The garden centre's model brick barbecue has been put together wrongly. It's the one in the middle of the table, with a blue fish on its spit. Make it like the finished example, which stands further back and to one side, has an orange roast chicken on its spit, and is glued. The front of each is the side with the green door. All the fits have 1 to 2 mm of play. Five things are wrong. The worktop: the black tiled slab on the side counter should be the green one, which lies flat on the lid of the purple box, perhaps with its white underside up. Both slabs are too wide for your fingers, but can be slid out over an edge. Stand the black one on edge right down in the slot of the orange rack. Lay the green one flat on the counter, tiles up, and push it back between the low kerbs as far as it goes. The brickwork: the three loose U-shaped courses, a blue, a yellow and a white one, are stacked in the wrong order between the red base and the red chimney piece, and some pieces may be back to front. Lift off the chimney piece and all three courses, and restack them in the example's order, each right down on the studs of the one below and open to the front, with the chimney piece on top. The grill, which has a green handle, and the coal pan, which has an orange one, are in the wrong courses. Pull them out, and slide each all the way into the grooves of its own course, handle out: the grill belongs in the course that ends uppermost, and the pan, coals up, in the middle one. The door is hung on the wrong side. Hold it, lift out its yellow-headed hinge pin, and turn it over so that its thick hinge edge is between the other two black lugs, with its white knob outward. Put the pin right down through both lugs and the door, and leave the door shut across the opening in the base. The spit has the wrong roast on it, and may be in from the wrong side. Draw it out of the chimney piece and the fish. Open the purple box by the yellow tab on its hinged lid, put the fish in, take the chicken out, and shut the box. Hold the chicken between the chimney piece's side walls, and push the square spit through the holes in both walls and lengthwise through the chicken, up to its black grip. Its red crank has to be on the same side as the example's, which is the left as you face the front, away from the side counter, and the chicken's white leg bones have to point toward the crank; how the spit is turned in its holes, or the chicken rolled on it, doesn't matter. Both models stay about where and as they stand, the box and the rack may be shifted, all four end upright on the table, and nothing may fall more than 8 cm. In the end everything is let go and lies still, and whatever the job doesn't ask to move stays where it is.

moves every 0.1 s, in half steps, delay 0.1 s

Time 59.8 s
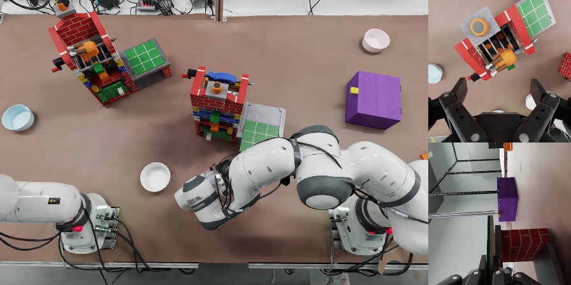C571 R545736325583503555499600497009e565652289 L385645405504600500600496493088e377596288

R508496520
R508496522
R508496520502498500492
R508496518
R506496514
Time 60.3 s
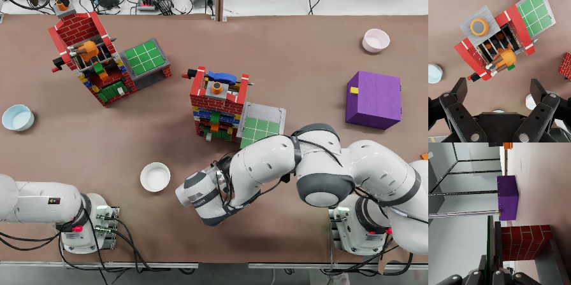C571 R546736329583502555499600498009e565652290 L385645405504600500600496493088e377596288

R504496508
R504496506
R504496504
R504496504
R504496504
R504496504
R502496504
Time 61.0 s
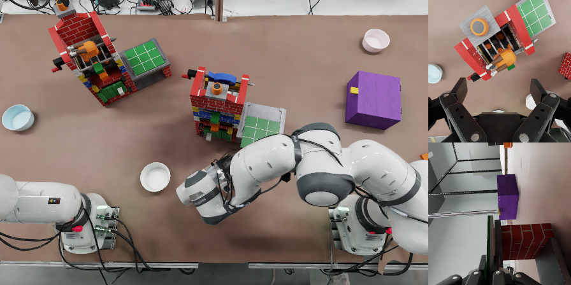C571 R546736330583502556499600498009e565652291 L385645405504600500600496493088e377596288

R502496502
R500496500
R498496498
R498496498
R498496498
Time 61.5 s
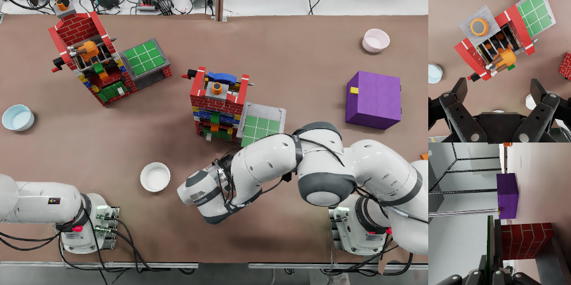C571 R546736330583502556498600498009e566651291 L385645405504600500600496493088e377596288

R498496498
R498496498
R498496498
R498496498
R498496498500500498521
R498496498500500498521
R498498496500500500521
R500498496502500500512
R500498498
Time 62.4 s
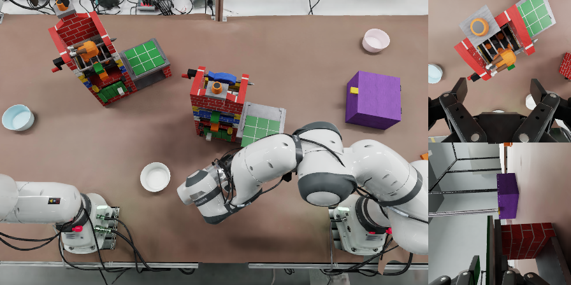C571 R546736330583502556498600498030e566651290 L385645405504600500600496493088e377596288

R500498498
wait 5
R484496488
R468496476
R458498470
R452504466
R460510472
R468518478496504496500
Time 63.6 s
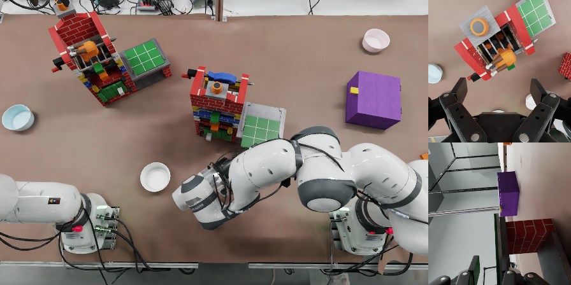C571 R541733326581503558497600500030e565651287 L385645405504600500600496493088e377596288

R478520486496504494500
R484518490496504494500
R490512496496496496500
R494506500496486496500
R500494504494466498500
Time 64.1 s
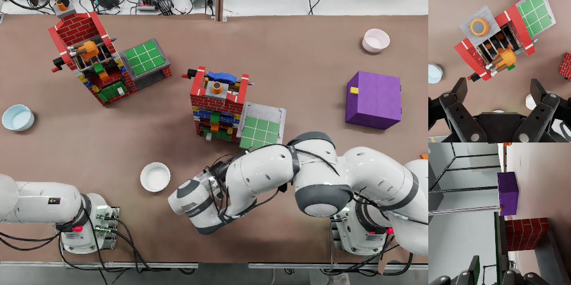C571 R538734324581503559497600499030e564653285 L385645405504600500600496493088e377596288

R508486504490448498500
R518480506488440500500
R528472510486438502500
R538478518486446502500
R544486526486454504500
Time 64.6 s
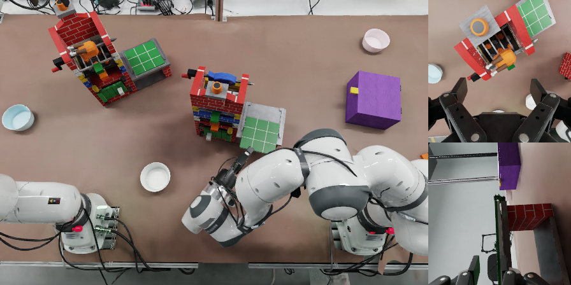C571 R536732324560504580499600496030e567642283 L385645405504600500600496493088e377596288

R546506522488460504500
R542524514488462506500
R532538496492464506500
R522544482494464504500
R512544474496468504500
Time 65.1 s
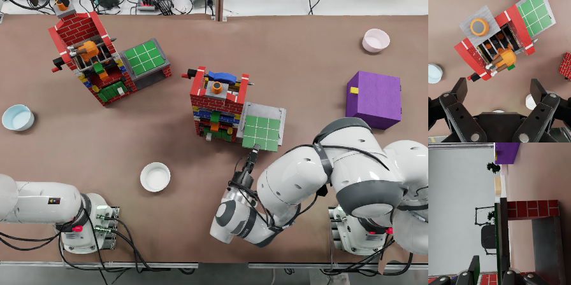C571 R542734326537508593500600492030e574630283 L385645405504600500600496493088e377596288

R504542470496472504500
R498534472496478506500
R496530474498482504500
R496526478498486504500
R496526482496490504500
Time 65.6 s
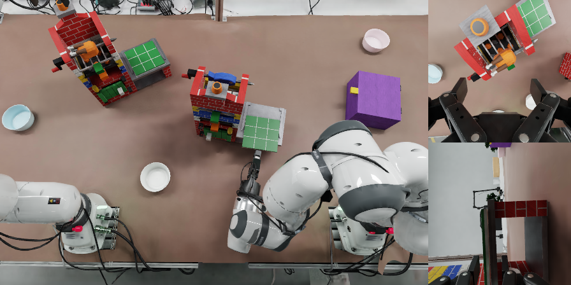C571 R543738322524507597500600492030e574629281 L385645405504600500600496493088e377596288

R498526490496494504500
R498524498496496504500
R500524502496496502500
R502524506496498502500
R504524508
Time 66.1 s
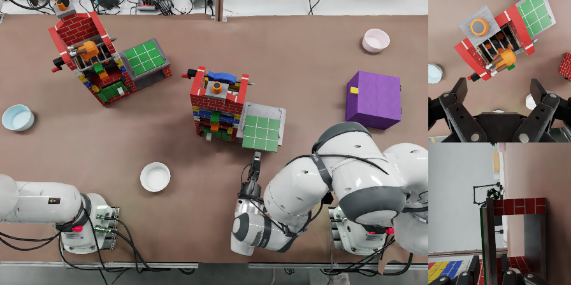C571 R542739321521507598500600493030e574629281 L385645405504600500600496493088e377596288

R504524512
R506522518494500502500
R508522522494500502500
R508520528494500502500
R510516530494500502500
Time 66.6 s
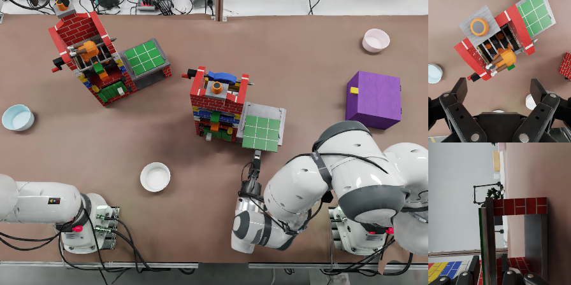C571 R543739323521506598500600493030e574629281 L385645405504600500600496493088e377596288

R510514532494498502500
R510512532494498502500
R510508532494498502500
R510506532494500504500
R508504526494500504500
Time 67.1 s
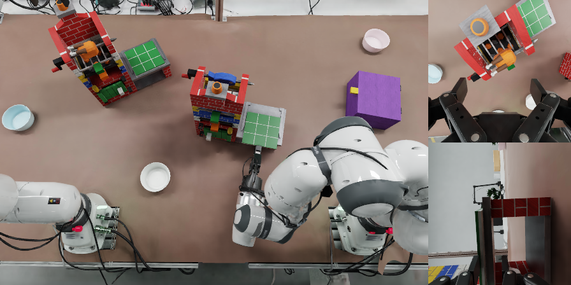C571 R544740329521506598500600494030e575629284 L385645405504600500600496493088e377596288

R506502522494498504500
R504502516494498502500
R504504510494498502500
R504504506494498502500
R504504506494498502500
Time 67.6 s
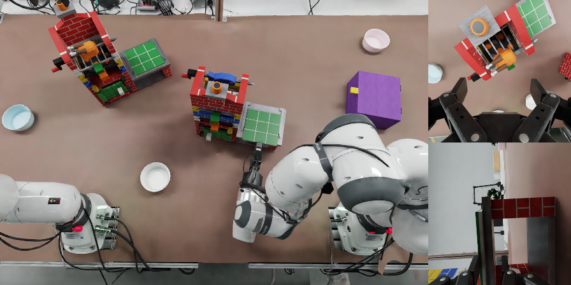C571 R545740331521506597500600494030e576628285 L385645405504600500600496493088e377596288

R502504506494498502500
R502504506494498502500
R502502506494498502500
R502500504
hold
hold
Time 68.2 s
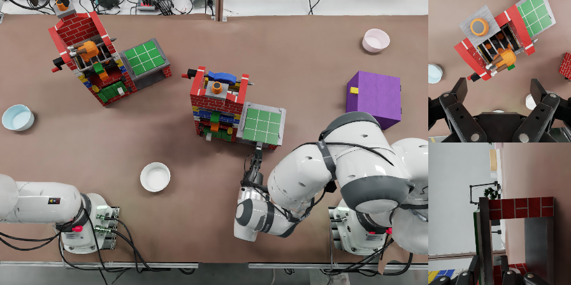C571 R545740332520509597499600491030e577627285 L385645405504600500600496493088e377596288

hold
R498502496
R498502496
R498502496
R498502496
R498502496
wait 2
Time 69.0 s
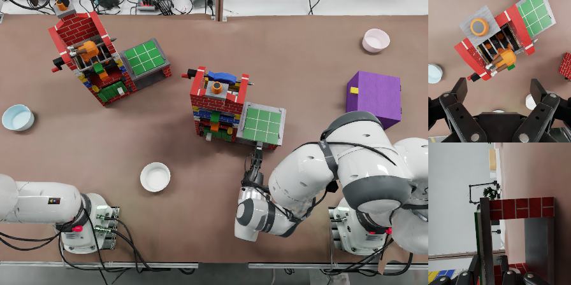C571 R545740332520510598499600490030e577626285 L385645405504600500600496493088e377596288

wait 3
R502502504
R502502506
R504502510
R504502514
R504502516
R504502518
R504504518
R506504518
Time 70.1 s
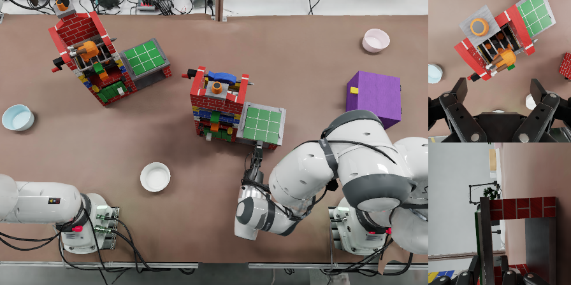C571 R545740333520509597499600491030e578626286 L385645405504600500600496493088e377596288

R506504518
R506506518
R504506516
R504506512
R502504510
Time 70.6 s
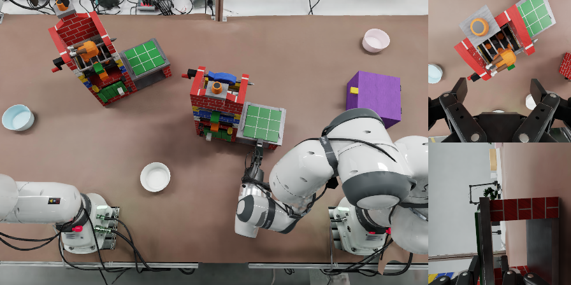C571 R546740335520509597499600491030e578626287 L385645405504600500600496493088e377596288

R502504508
R502504508
R502504508
R502504508
R502502506
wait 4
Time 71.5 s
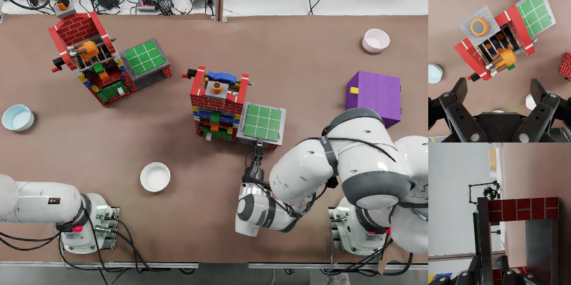C571 R546740336520509597499600491030e578626287 L385645405504600500600496493088e377596288

hold
hold
hold
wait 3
R496498482500500500510
R492494460500500500510
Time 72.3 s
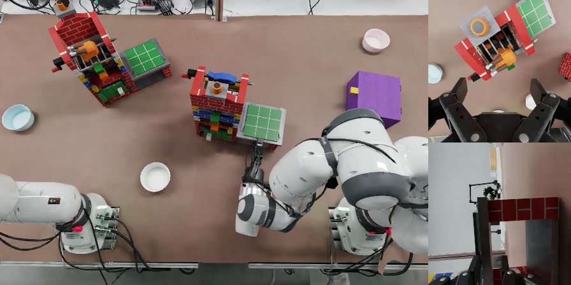C571 R546740336520509598499600491030e578627287 L385645405504600500600496493088e377596288

R490492442500502502510
R487488424
R499482424502506506500
R510476430504512510500
R536460444508522522500
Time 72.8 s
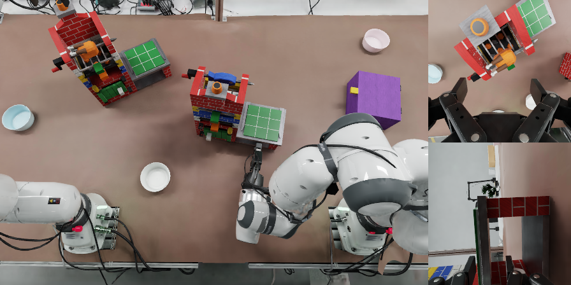C571 R544741330518510598499599490040e577626284 L385645405504600500600496493088e377596288

R558448454510530532500
R594422457514544552500
R622402459520552568500
R642382469527560580500
R652368481531562586500
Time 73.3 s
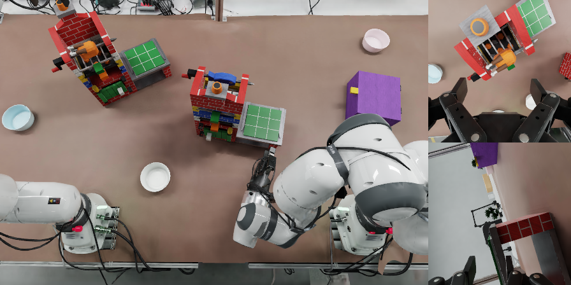C571 R557733325536511593471596500040e582621282 L385645405504600500600496493088e377596288

R648364503537564590500
R642366521541562592500
R622370551547562592500
R609376575553562590500
R597390593561562588500
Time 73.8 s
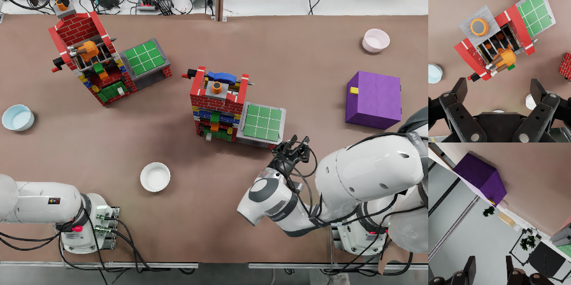C571 R581711332562517577433562540040e604603277 L385645405504600500600496493088e377596288

R591406599565564584500
R597440585569566578500
R599466571573568573500
R608502547576570565500
R618526527578570561500
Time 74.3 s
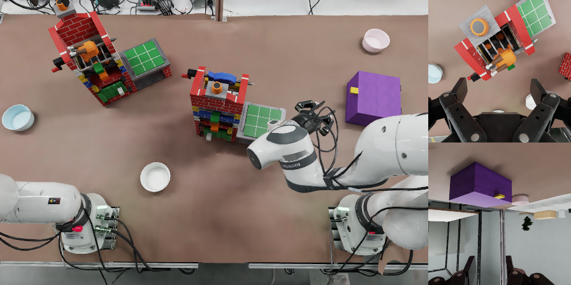C571 R602697352579525556442499581040e621596275 L385645405504600500600496493088e377596288

R624554513580572553500
R628574505580574549500
R616590519582576543500
R602602541584578537500
R581608573586580531500
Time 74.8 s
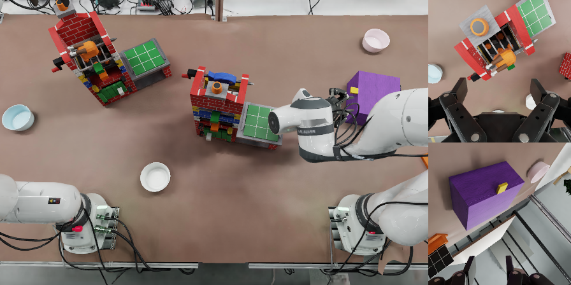C571 R628707359589532533492441580040e624597281 L385645405504600500600496493088e377596288

R563614604586580525500
R539606622580574517500
R525602628574568513500
R509588614560556508500
R499576598550546506500
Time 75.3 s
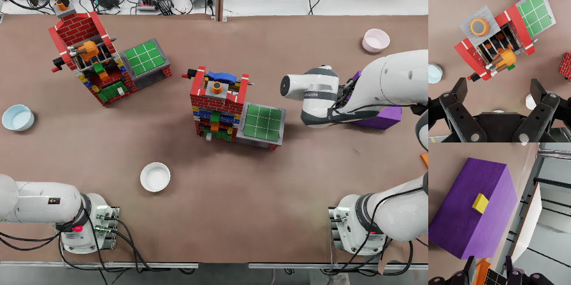C571 R643724376592539509534413535040e619605302 L385645405504600500600496493088e377596288

R489562572538538504500
R482550554532532504500
R478542536524526504500
R476536524518524504500
R476532512512520502500
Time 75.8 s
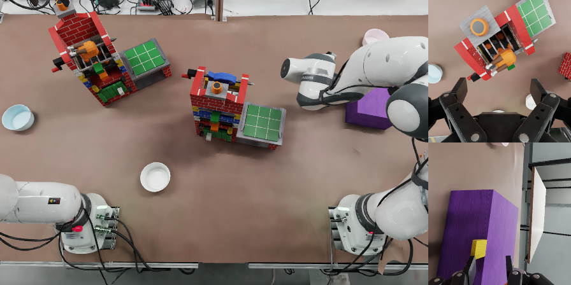C571 R646732390591541502541409508040e616614315 L385645405504600500600496493088e377596288

R476530506508518502500
R476528500506516502500
R476526496504514502500
R478524492502512502500
R478522490500512500500
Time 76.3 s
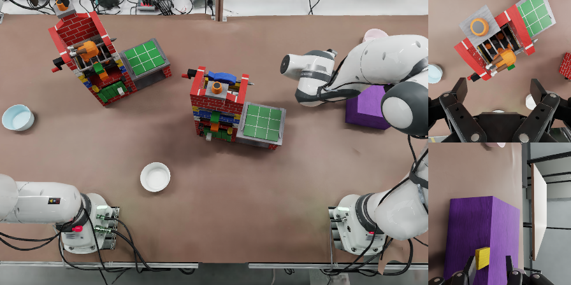C571 R646733393591541501541409502040e615616317 L385645405504600500600496493088e377596288

R478522490500512500500
R476522490500512500500
R480518492500508500500
R484512494500506498500
R488504494
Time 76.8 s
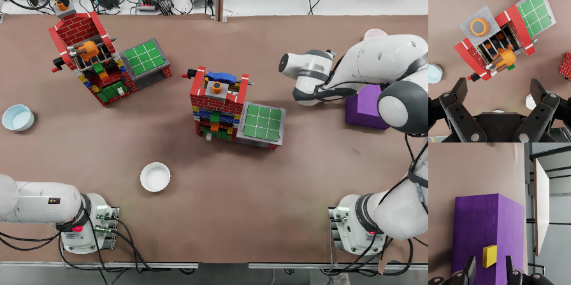C571 R645736392590543498543410500040e615618319 L385645405504600500600496493088e377596288

R494496496
R500494498
R502492498
R504494498
R504496498
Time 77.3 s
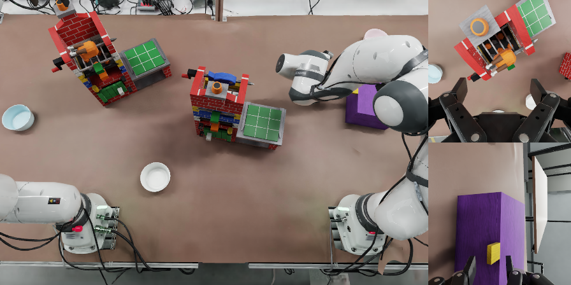C571 R643736392591542496542409499040e614619320 L385645405504600500600496493088e377596288

R504496498
R502496498
R502496498
R500496498
R500496498
R500496498
R500496498
R500498496
R500498496
R502500496
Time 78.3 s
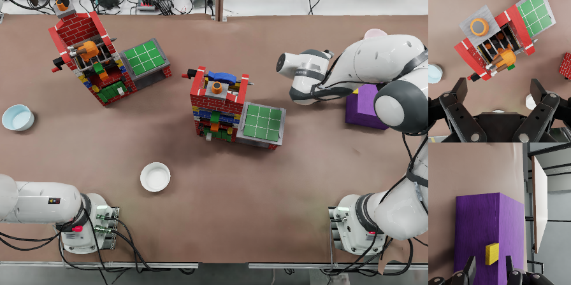C571 R643736392591542496542409499040e614619320 L385645405504600500600496493088e377596288

R502502496
hold
hold
hold
hold
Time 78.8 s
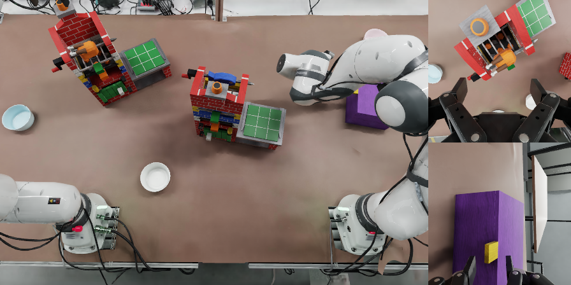C571 R644736391591542496542409499040e614619320 L385645405504600500600496493088e377596288

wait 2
R518510502
R536516500
R548520498
R554520502
R548514506
